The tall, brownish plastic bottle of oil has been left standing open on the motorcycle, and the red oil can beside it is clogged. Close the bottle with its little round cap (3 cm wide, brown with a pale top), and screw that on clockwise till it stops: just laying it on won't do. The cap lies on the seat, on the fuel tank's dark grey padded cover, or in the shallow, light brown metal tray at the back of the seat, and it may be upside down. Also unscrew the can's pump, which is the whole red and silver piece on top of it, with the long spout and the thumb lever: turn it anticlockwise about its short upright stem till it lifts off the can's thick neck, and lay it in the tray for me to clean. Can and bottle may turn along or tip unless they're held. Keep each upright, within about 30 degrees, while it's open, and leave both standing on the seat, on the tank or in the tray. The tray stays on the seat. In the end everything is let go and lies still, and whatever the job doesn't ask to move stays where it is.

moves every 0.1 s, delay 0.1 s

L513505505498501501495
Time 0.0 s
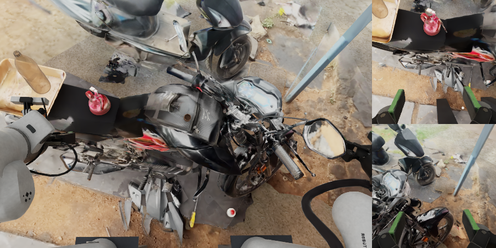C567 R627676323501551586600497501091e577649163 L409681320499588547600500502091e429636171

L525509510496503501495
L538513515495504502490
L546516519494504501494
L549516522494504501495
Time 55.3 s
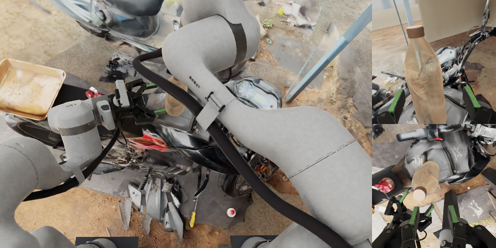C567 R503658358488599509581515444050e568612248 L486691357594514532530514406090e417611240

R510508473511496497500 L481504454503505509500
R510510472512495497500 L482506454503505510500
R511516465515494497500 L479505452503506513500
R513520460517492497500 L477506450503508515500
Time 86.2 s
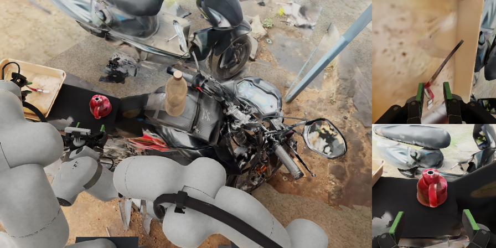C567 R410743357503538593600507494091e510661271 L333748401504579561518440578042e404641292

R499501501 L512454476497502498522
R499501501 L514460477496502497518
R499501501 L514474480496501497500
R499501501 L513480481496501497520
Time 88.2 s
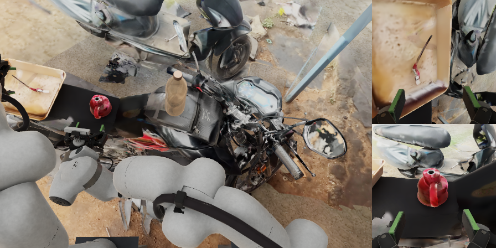C567 R409744357503538593600508494091e509662271 L334725394505580560518440578090e408629280

L504498495
L501499498
hold
L499501502
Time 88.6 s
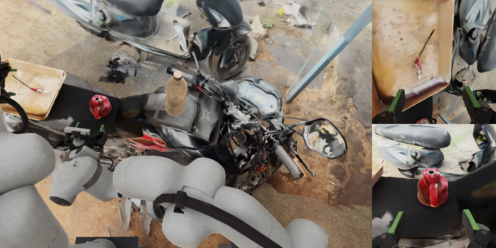C567 R409744357503538593600508494091e509662271 L335724392507581559518441579090e409627278

L498501503
L498501503
L498501502
L498501502
L498501502
L498501502
L498501502
L498501502
L498501502
L498501502
L498501502
L498501502
L498501502
L498501502
L498502502
L498502502
L499501501
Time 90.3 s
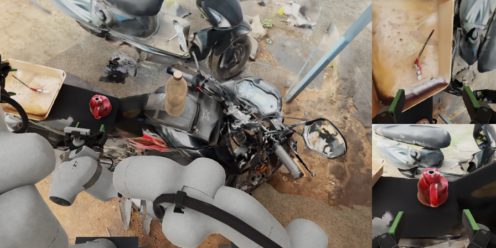C567 R409744357503538593600507494091e509662271 L335724392506581559518441579090e409627278

done
